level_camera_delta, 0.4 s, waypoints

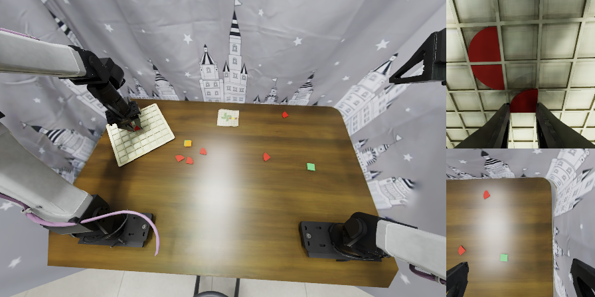R 367 180 231, 2 89 46, 100 1 -6, 90. L -347 451 321, 0 100 -5, 86 2 51, 23. Camera 480, -2 89 45, 100 2 0

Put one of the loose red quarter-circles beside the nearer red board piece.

L494498511504497500494
